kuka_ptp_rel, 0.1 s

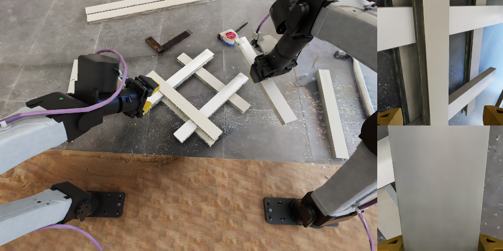R joints 12 116 97 -64 -1 -10, 405 -218 106, 11 4 -99, 38 -93 0, 40. L joints -24 76 41 -11 11 -77, 314 134 128, 54 -46 -70, 52 -48 71, 52. Camera 61 7 573, 34 3 -94, 3 -100 -2

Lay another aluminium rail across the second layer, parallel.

R: PTP_REL {A1 2.65, A2 4.90, A3 7.62, A4 -2.96, A5 -0.07, A6 -1.15}
R: GRIP(0.0)
L: PTP_REL {A1 5.70, A2 2.69, A3 4.17, A4 -6.59, A5 2.02, A6 8.74}
L: GRIP(90.3)
